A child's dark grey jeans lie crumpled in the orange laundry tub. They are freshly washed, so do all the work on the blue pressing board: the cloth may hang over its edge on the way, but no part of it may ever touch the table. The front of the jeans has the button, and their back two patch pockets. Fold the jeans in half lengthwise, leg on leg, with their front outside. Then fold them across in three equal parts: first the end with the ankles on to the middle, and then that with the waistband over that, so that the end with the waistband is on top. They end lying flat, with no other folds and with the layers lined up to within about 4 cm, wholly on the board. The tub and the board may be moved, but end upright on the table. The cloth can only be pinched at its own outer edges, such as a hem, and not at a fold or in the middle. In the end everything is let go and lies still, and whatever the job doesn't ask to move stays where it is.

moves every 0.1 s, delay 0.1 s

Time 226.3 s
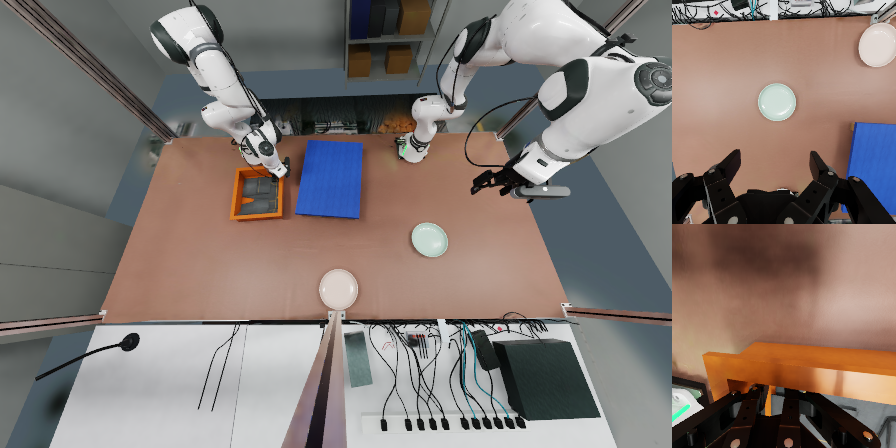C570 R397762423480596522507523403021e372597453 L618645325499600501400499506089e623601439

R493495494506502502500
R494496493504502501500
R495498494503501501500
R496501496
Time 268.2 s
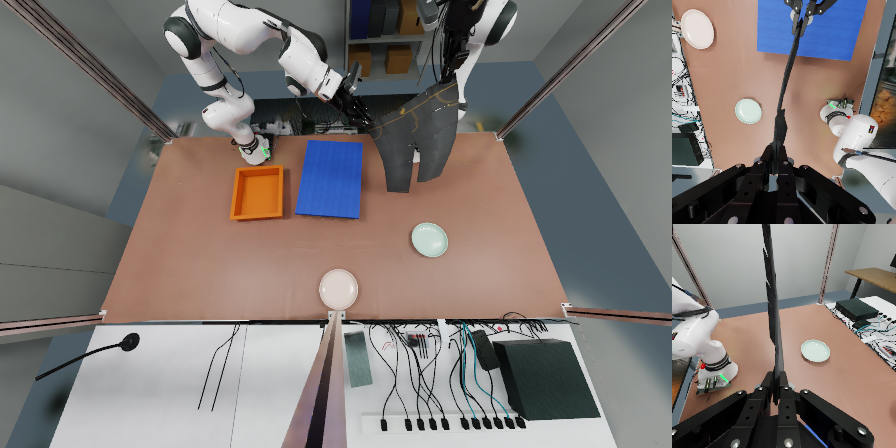C570 R530641397579558481476501403012e376597461 L575598390520598494501506600012e615597465

R498500502
R498500502
R498500502
R498500502
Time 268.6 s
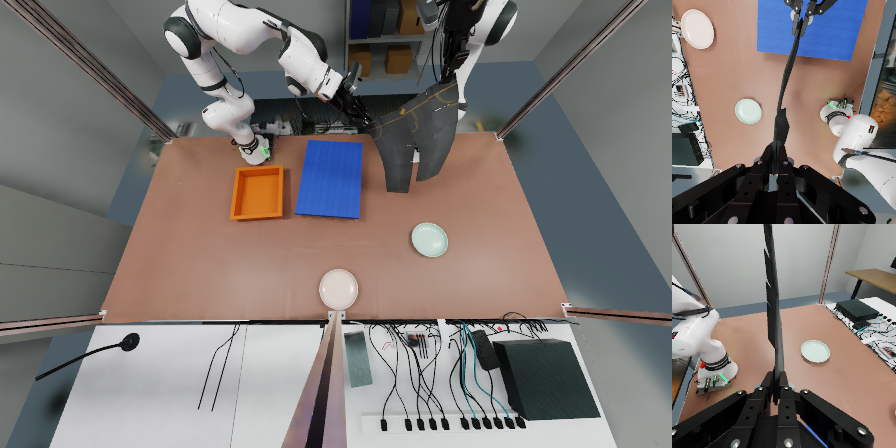C570 R530641397579558481476500403012e376597461 L575598390520598494501506600012e615597465

R498500502
R498500502
R498500502
R498500502
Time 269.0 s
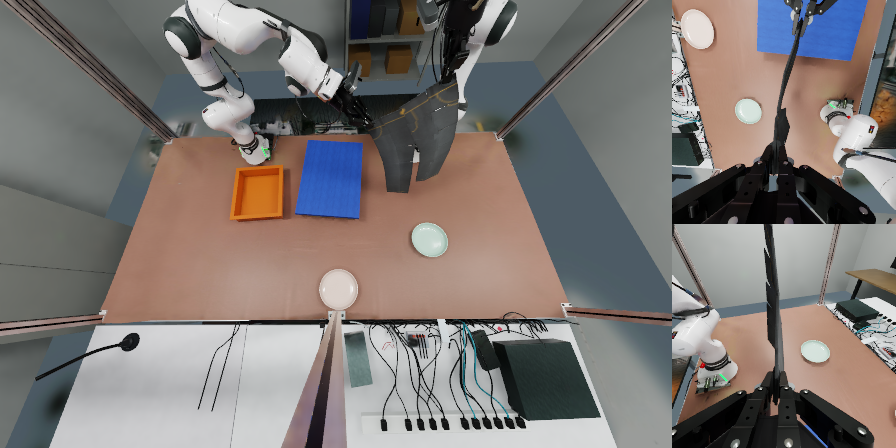C570 R530641397579558481476500403012e376597461 L575598390520598494501506600012e615597465

R498500502
R498500502
R498500501
R498500501
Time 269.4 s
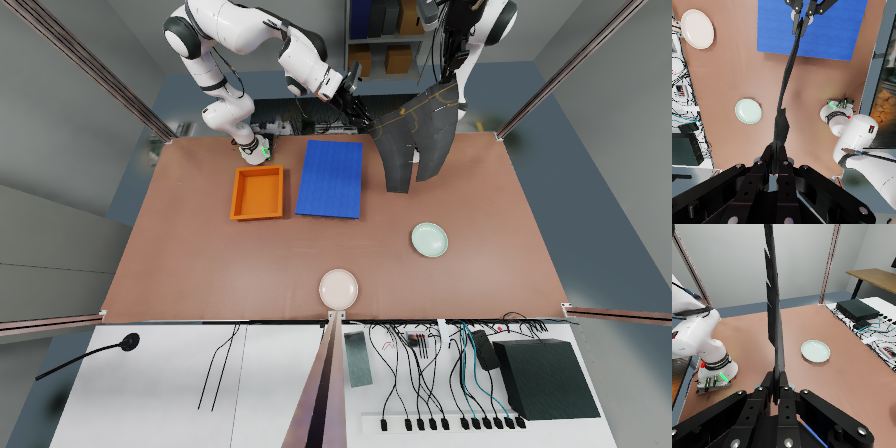C570 R530641398579558481476500403012e376597461 L575598390520598494501506600012e615597465

R498501501
R498501500
R498501500
hold
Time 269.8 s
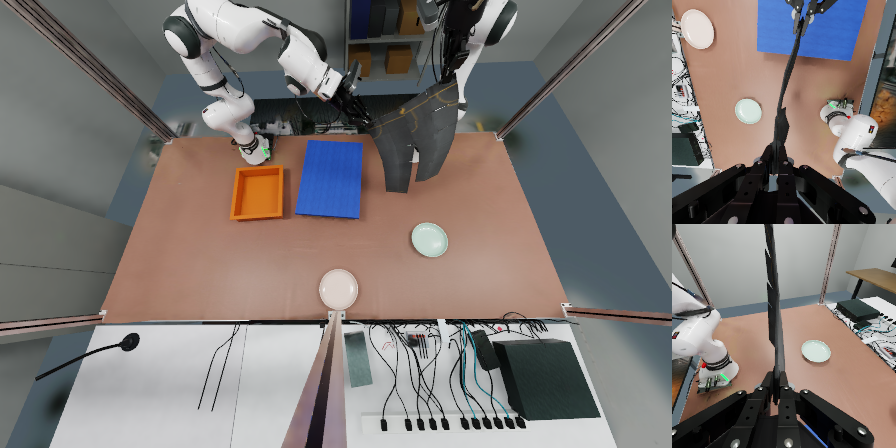C570 R530641398579559481476500403012e375597461 L575598390520598494501506600012e615597465

hold
hold
hold
hold
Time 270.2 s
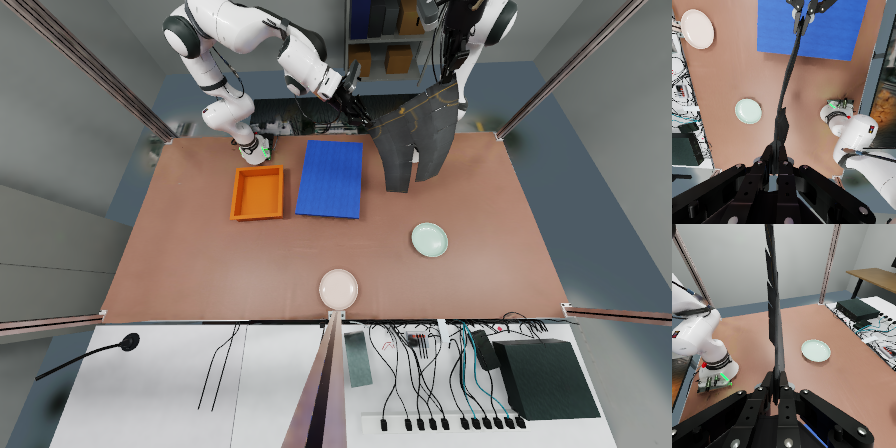C570 R529641398579559481476500403012e375597462 L575598390520598494501506600012e615597465

R492494510501500502490 L495500511502500502490
R484487521502499505490 L491499522503501504490
R478483528503498507490 L489498530504501506490
R472478533503499508490 L489498536504501507490
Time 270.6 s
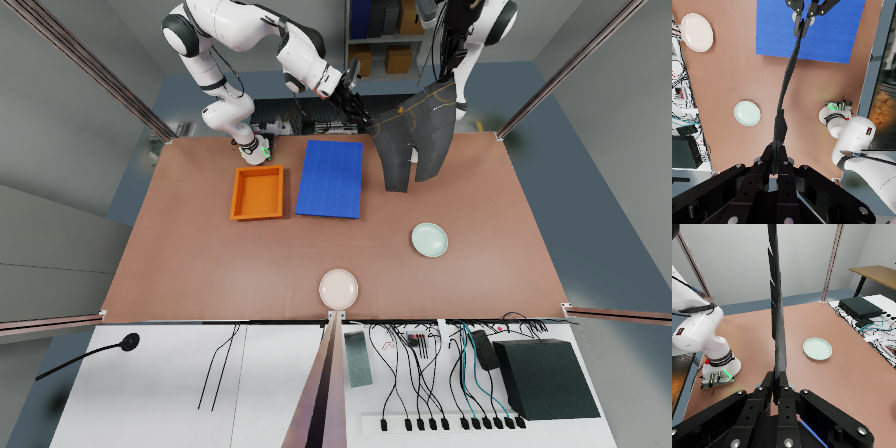C570 R527639402577562484479501402012e373596465 L573597394517598495501505600012e616597467

R470477533504499508490 L490498539504501507490
R471480531503500508490 L491499538505500506490
R471482530503500508490 L492500538505500506490
R472483529504501508490 L490501538506500507490
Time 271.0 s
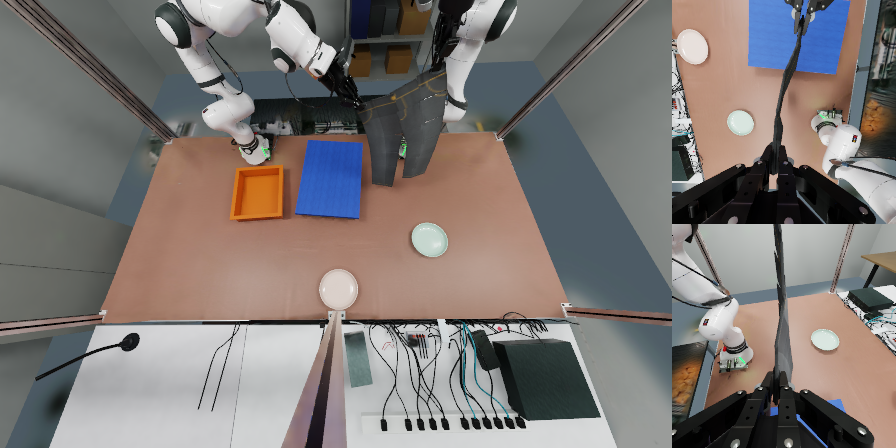C570 R519632414572568489483502402012e366596474 L568596404510599497502503600012e617597472

R474485527504501508490 L491502536506501507490
R475484528503501508490 L490503538506501507490
R476482528503500508490 L490503539505501506490
R477481527503500508490 L489503538505501506490
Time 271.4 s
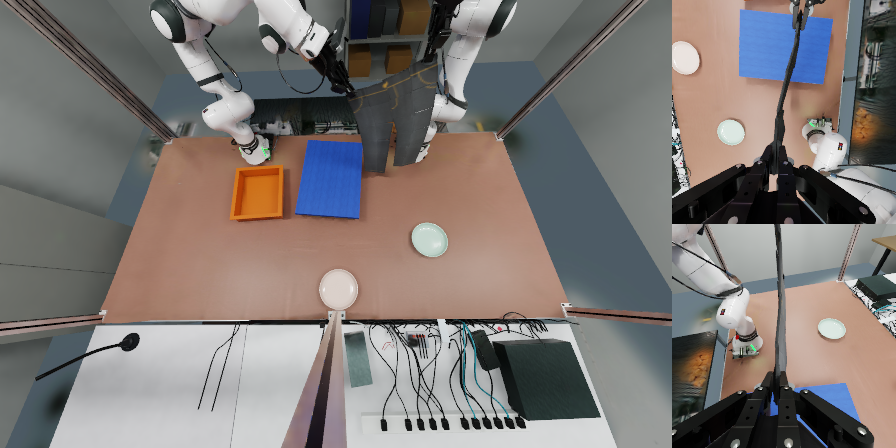C570 R511628423568573493485505401012e361597480 L565596413504600501502499600012e619598477

R477480527503500508490 L488504540505501506490
R477480527503501509490 L486505541505501507490
R479482525502501508490 L487505538505501507490
R478483525502501509490 L485506539504501508490
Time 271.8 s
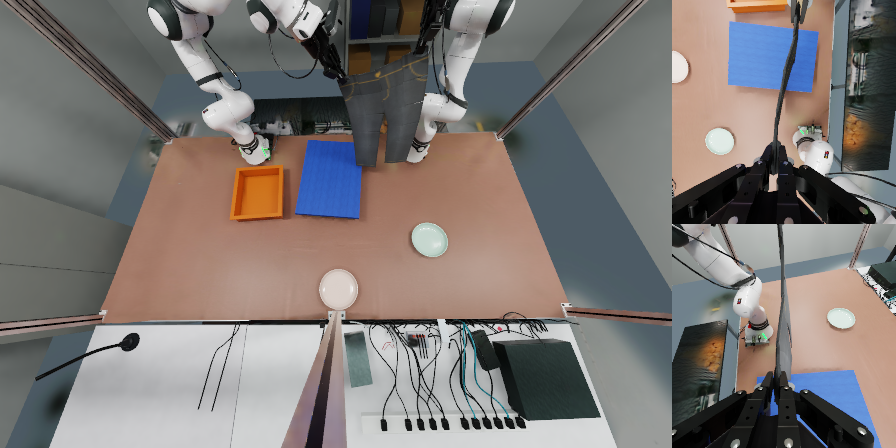C570 R503622436561579499488509401012e356598485 L559597426498600505502495600012e621599484

R477485525502501509490 L484508540504502508490
R478486523501502509490 L485508539504502508490
R478487524501502508490 L484510541504502507490
R477487525500502509490 L484510542505501507490
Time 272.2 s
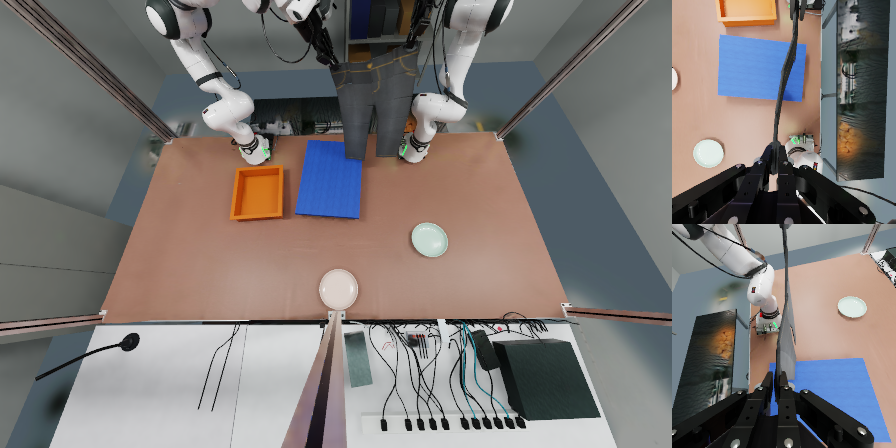C570 R495618448555583505491512401012e353599488 L554599437491599508504493600012e623601491

R478489524500502508490 L484510541505501507490
R478489524500503508490 L483510542504501507490
R477489524500503508490 L481510544504502507490
R478490522500503508490 L482510543504502507490
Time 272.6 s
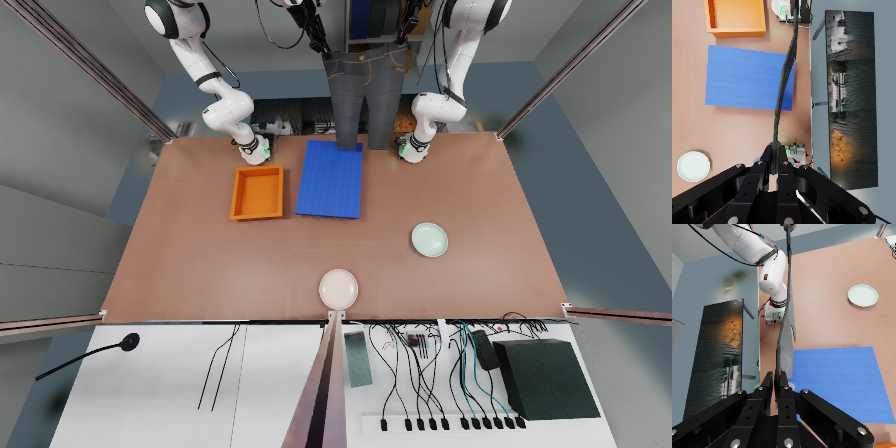C570 R489616458550586508492514401012e350600491 L549602447486598511504489599012e625603497

R479490523500503508490 L481510544503502507490
R479491524500503507490 L481510544503502506490
R481492523500503507490 L481509543503502506490
R481493524500503506490 L481508544503502506490
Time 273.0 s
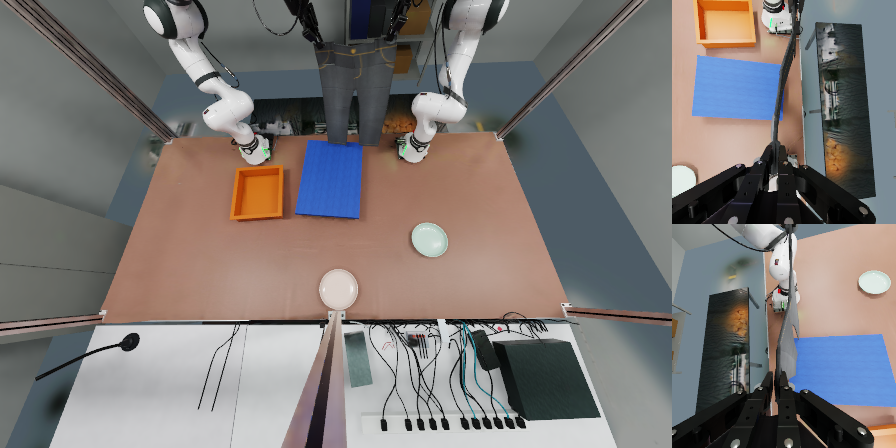C570 R480614471542590512494516401012e346601493 L541606460480597514506487599012e628607504

R481493526500503506490 L480508545504501506490
R483494525500503505490 L482507544503501505490
R483494527500503505490 L482506545503502505490
R485495528500504504490 L482505545503502505490
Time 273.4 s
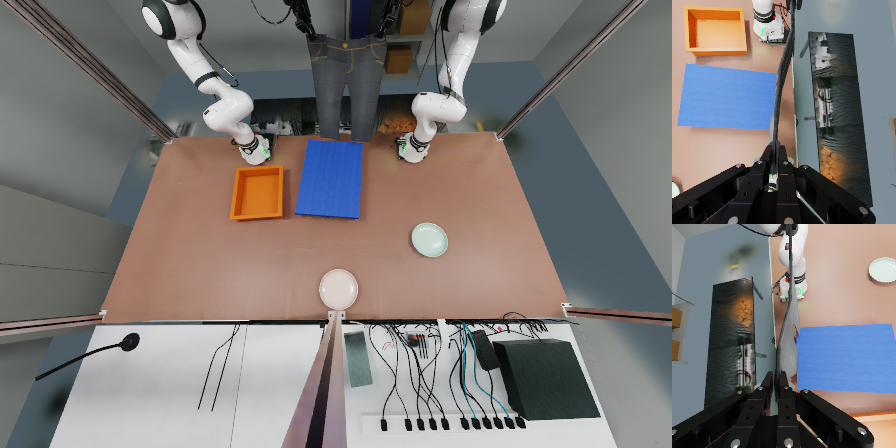C570 R473613481537592513495516402012e343603494 L534609472476596516506485599012e630610509

R486495527500504504490 L483504543503502504490
R492496519500504503490 L490501532502502503490
R495496515500504502490 L492500528502502503490
R497497512501504501490 L493498526503502503490
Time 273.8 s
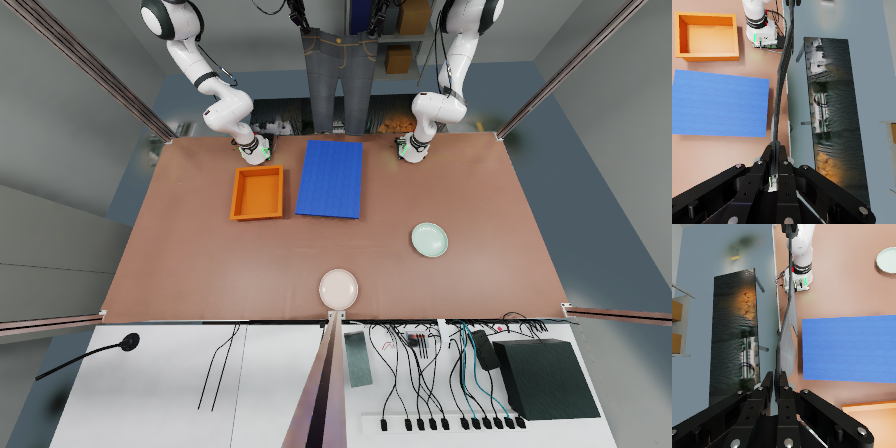C570 R468612489534593513495516401012e341604496 L529611480474595516506485599012e630612512

R498497511501504501490 L494497526503502503490
R498497509501504501490 L495497524502503503490
R499497507500504501490 L496496522502503502490
R500497505500505501490 L498496520502503502490
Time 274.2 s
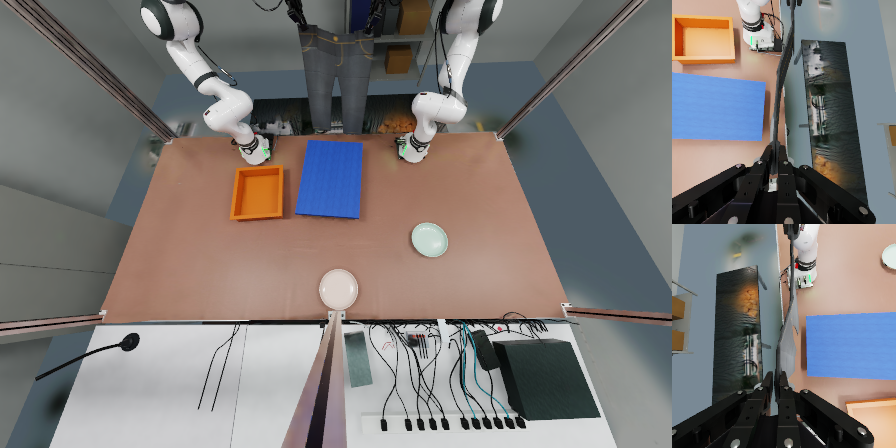C570 R465612495533593514495517402012e339605497 L526613485472595517507484599012e630613514

R501498504500505501490 L498495519502502502490
R501497504500505501490 L499495519502502502490
R502497504500504501490 L499494519502502502490
R502497502500504500490 L500494518502503502490
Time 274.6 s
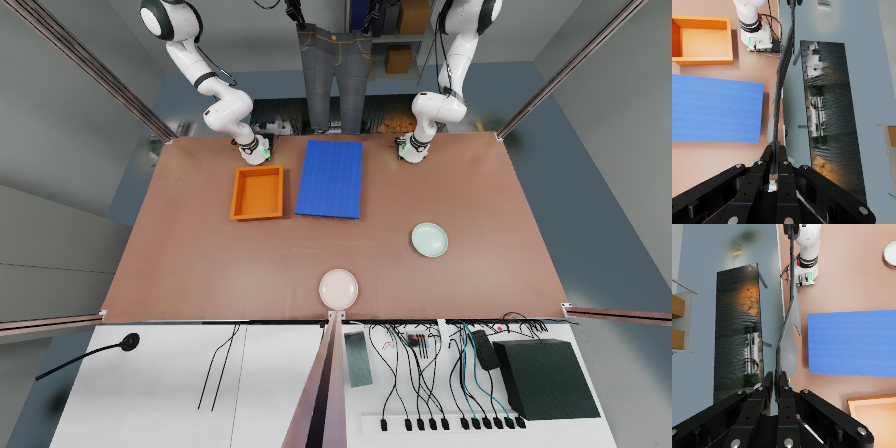C570 R463612497532594514495517402012e338605497 L524613487472594517506484598012e630614514

R504496500500505500490 L501493516502503502490
R505496498500505500490 L502493513502503502490
R505497496500505500490 L503493512502502502490
R506497496500505500490 L504492511502502502490
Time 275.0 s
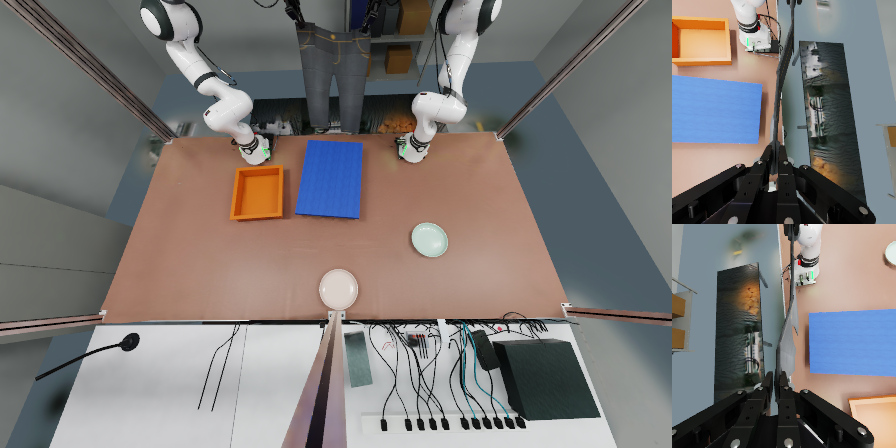C570 R463612498532594514495517402012e338606498 L524613489472594517507484598012e630614514

R506497496500505500490 L504493511502502502490
R506497496500504500490 L504493511502503502490
R506497496 L504493509501502502490
R506498495 L504494506
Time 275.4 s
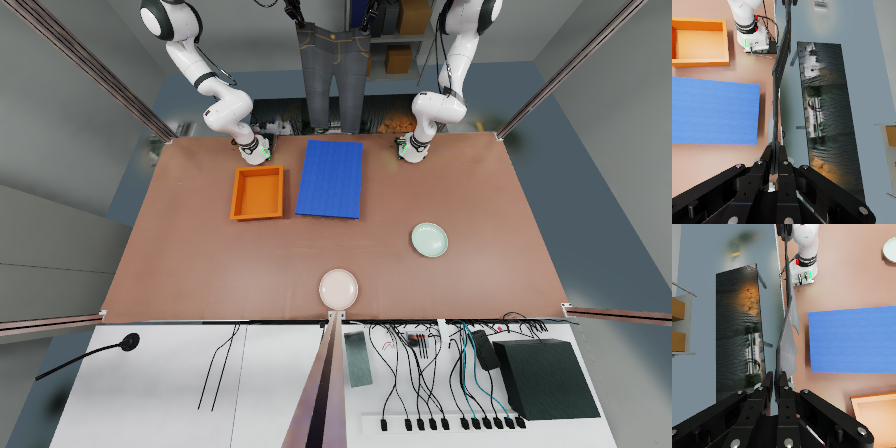C570 R463612498532594514492518402012e338606498 L524613491471594519508483598012e631614514

R505499495 L503495502
R504499496 L501498500
R503500498
R503500499
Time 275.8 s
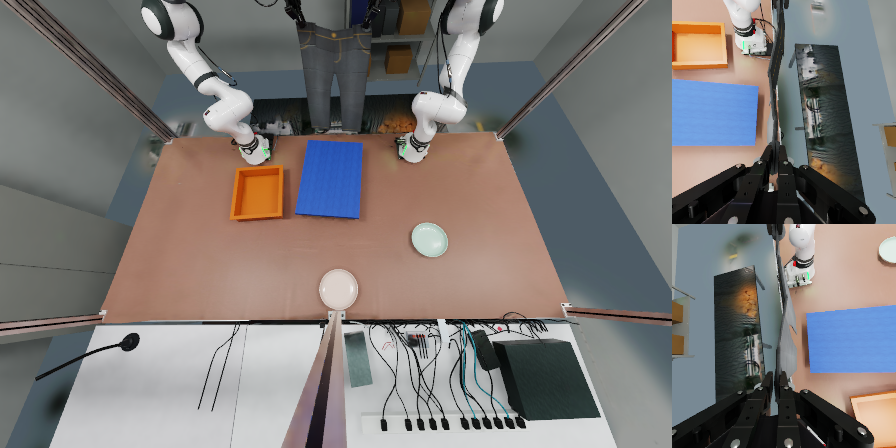C570 R464612497533594513490517402012e339606498 L525611492470594519509483598012e632614514

R502500499
hold
hold
hold
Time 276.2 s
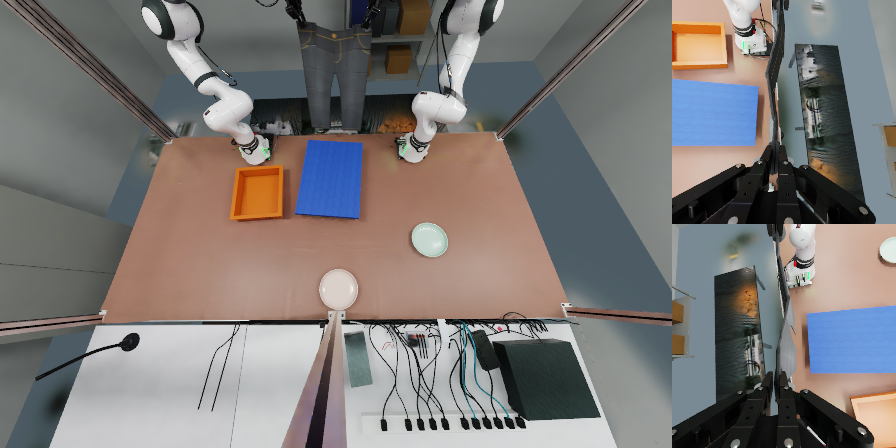C570 R464612497533594514491518402012e339605498 L525611492470594519509483598012e632614514

hold
hold
hold
hold
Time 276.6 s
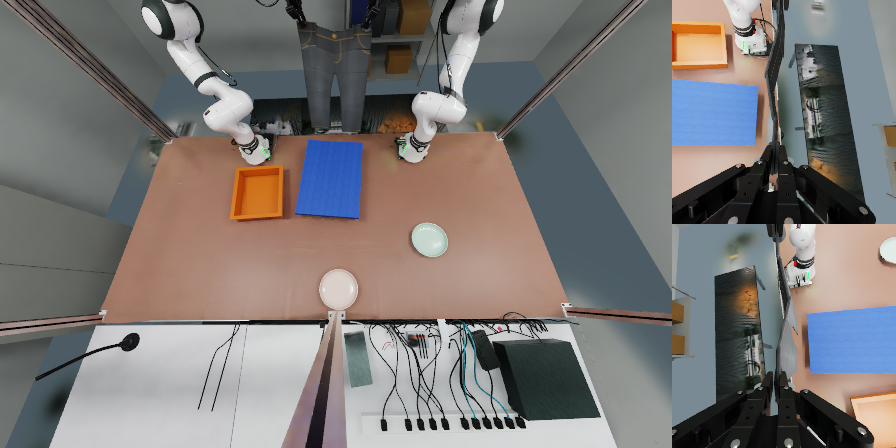C570 R464611497533594513491517402012e339605498 L525612492470594519509483598012e632614514

hold
hold
hold
hold
